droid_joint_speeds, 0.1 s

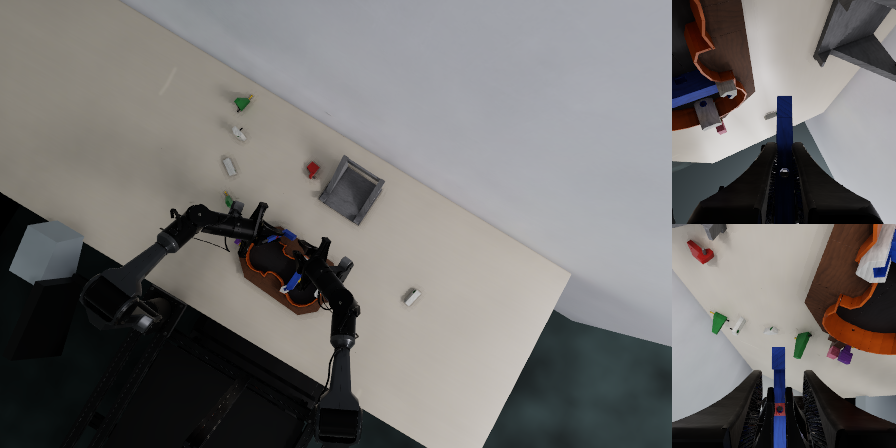R joints 25 108 -72 70 37 51, 373 19 162, 26 77 -58, -91 -1 -41, 29. L joints -7 102 -61 -73 52 -38, 372 94 169, 28 -77 -57, 91 2 42, 12. Camera 399 -84 1314, 7 5 -100, 50 -86 -1

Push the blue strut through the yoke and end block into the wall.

[0.08, 0.15, -0.12, 0.02, -0.06, 0.01, 0.72, 0.00, 0.00, 0.00, 0.00, 0.00, 0.00, 1.00]
